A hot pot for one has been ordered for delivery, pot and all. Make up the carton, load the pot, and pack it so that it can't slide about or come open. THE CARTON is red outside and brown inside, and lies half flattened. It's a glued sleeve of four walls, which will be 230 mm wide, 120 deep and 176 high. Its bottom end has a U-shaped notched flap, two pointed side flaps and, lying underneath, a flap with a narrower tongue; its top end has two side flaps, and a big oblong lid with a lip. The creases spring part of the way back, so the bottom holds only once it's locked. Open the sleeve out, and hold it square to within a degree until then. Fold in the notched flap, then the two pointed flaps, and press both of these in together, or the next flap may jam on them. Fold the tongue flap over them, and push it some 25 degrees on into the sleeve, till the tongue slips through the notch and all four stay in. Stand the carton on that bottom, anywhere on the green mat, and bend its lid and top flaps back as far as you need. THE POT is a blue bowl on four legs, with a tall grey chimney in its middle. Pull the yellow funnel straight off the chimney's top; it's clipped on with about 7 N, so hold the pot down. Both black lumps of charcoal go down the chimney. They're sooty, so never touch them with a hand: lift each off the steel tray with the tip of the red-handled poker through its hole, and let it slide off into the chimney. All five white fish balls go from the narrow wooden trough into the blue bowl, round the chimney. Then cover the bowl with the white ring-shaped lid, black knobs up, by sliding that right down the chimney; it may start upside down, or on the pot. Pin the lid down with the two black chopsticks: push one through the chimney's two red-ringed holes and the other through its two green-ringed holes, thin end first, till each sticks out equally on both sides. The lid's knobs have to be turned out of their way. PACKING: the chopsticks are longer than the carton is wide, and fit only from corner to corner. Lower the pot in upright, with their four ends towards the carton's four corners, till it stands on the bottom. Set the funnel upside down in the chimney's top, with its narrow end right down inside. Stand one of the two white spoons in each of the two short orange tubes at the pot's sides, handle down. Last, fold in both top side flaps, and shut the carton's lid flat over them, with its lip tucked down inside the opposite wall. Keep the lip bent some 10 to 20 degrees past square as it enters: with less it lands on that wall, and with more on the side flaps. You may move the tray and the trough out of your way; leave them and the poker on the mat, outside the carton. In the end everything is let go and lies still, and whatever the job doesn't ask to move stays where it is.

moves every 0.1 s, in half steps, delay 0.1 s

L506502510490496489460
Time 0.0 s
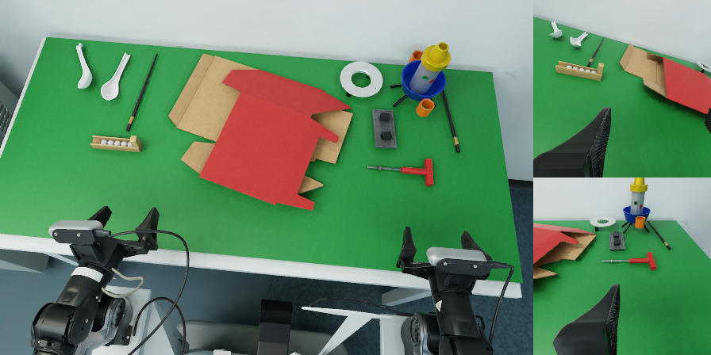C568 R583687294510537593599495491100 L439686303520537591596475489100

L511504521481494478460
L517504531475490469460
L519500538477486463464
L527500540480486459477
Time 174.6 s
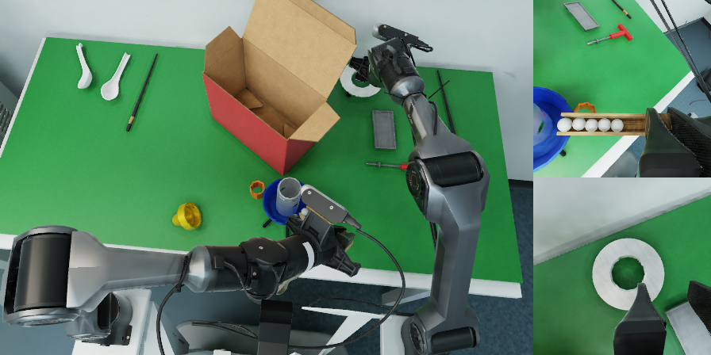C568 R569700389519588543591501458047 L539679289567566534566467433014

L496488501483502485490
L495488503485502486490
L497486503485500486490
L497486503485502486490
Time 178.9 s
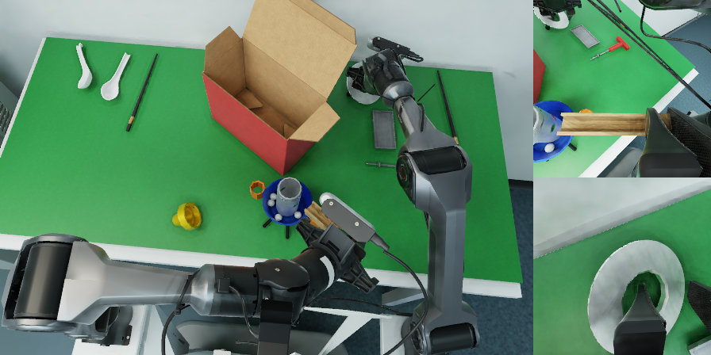C568 R570715394520589541591499458047 L541668284560568543568486428014

R504490509504500499460 L421472549510494509490
R504490507504502499467 L414488552508492510490
R503472505504502501486 L412500551506492510490
R502460501 L412508551504492509490
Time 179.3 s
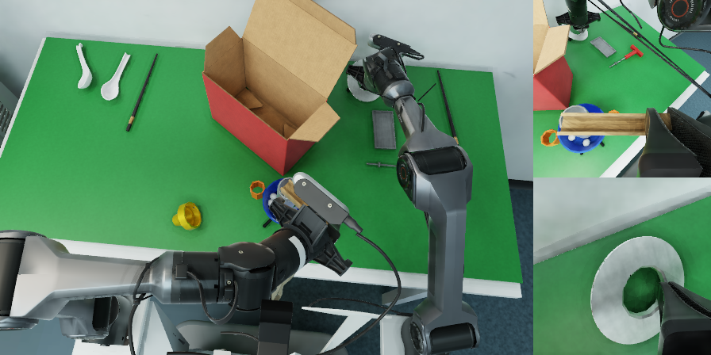C568 R571713395520588543591500458001 L528660292557566549569493428014

R502446499 L414514550502492507490
R502448501 L444510533501494504490
R500440500 L447514529499494502490
R500434500 L439518534499494502490
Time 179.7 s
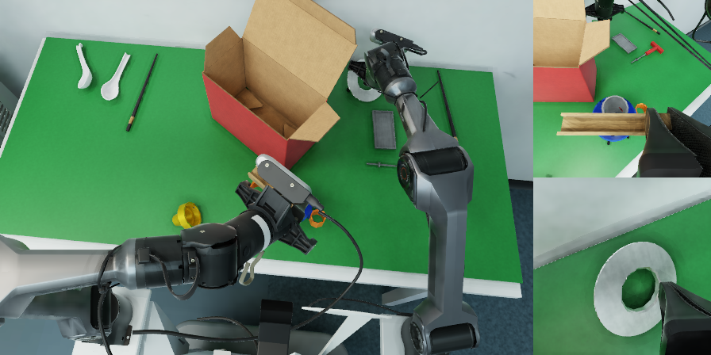C568 R571709395521588542591499458000 L516661299553567552572496431014

R501426498 L427524541499492504490
R501440498 L447518529499494504490
R501458498 L449522528499494502490
R501476498 L444526533499492502490
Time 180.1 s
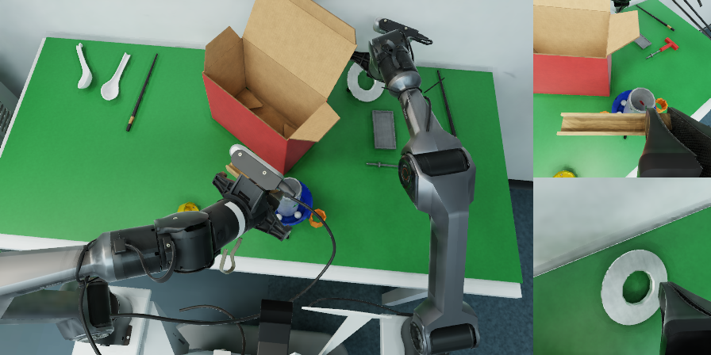C568 R571702395521588542590499457000 L507664305550568553575496434014

R500482500 L432534540499490502490
R500482500 L451526528499492502490
R500482500 L452528526499494502490
R500482500 L446532531499492502490
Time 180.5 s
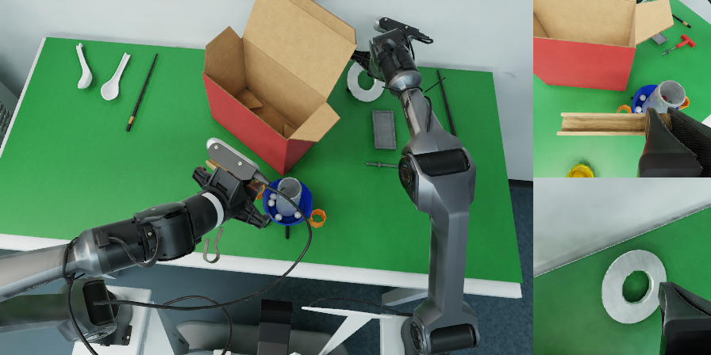C568 R571701395521588542590499457000 L497669310547569555578497437014

R500482500 L434540538499490502490
R500482500 L454530527499492502490
R500482500 L454530525499492502490
R502484501 L449534530499490502490
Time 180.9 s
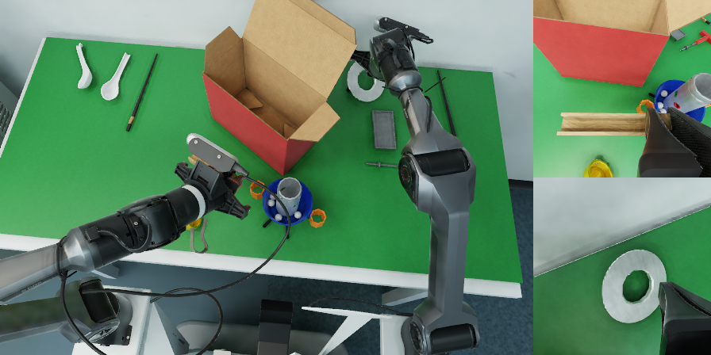C568 R571701395520588542590499457000 L489674315544570557581497441014

R502488501 L436544537501488502490
R502494501 L454534525499492502490
L455532523499492502490
L449536528501490502490
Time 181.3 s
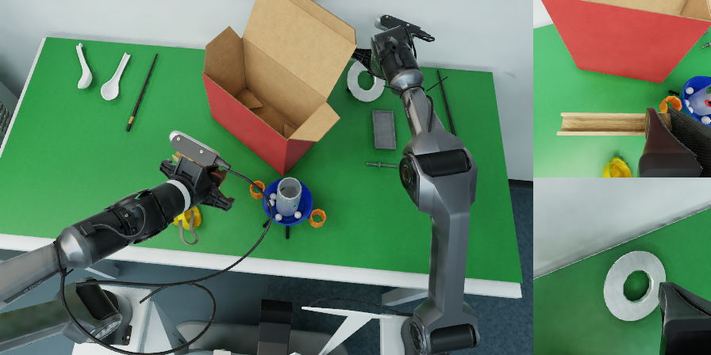C568 R571699395520588542591500457000 L481680320540570559584498446014

L437544535501486502490
L455534523499490502490
L455536523501492504490
L449544528501492504490
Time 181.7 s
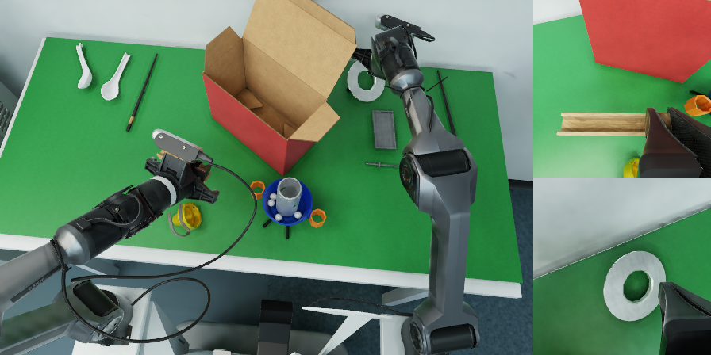C568 R571699395520588542590500457000 L472685325535569563587499452014

L437554533499488504490
L455542523499492504490
L455540521499492504490
L448544525499490504490
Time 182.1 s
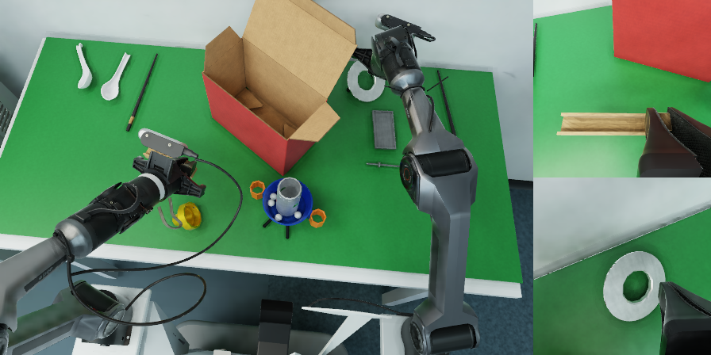C568 R571699395520588542590500457000 L463691330531569565590500457014

L436552531498488506490
L455540521498492506490
L460548516499494504490
L460560516498494501490
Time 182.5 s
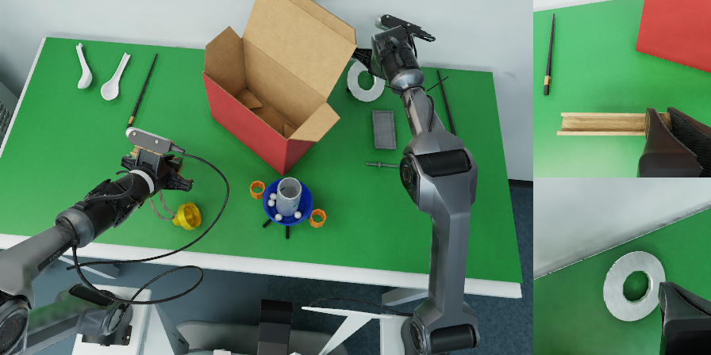C568 R571699395520588542590500457000 L455697335526570567593502462014

L468552510496494501490
L482550504
L494550500
L495544497
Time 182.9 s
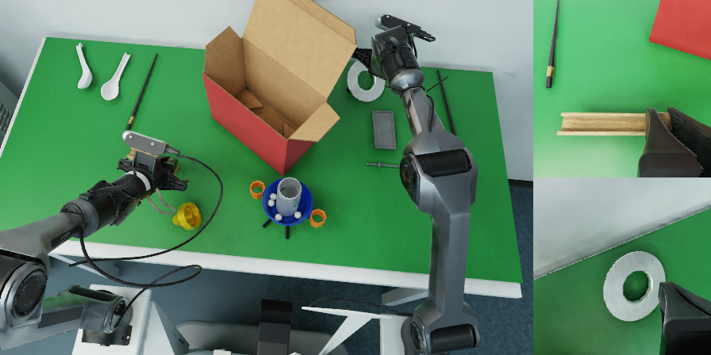C568 R571699395520588542590500457000 L451705337524571567593502464014

L495532497
L497518497
L497512495
L497510495498500499530
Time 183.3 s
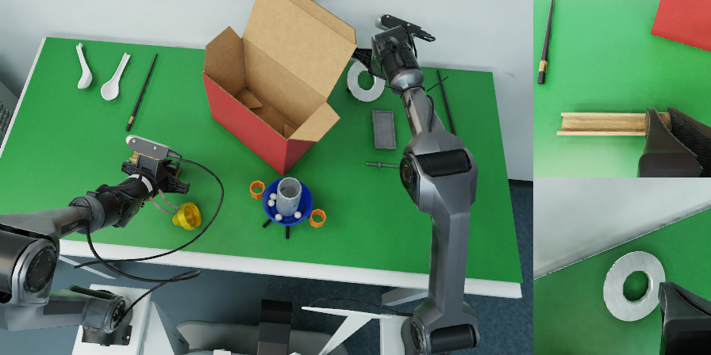C568 R571699395520588542590500457000 L451708337524570567593502464014

L498510493496500499530
L491498479496500499522
L488488468
L487482461
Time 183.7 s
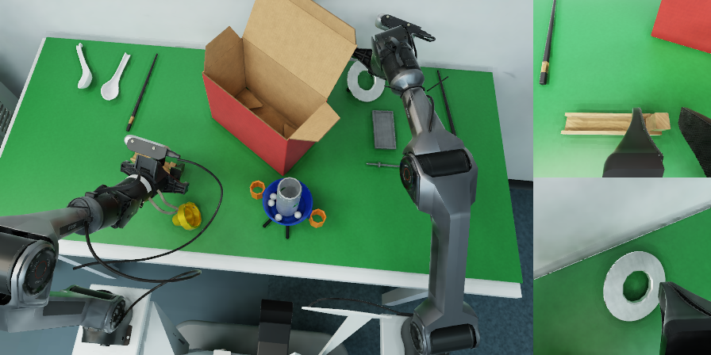C568 R571699395520588542590500457000 L450707336525569568593502464042

L489492470494500500500
L489496472493498502500
L488496474493498502500
L488496474495498503500
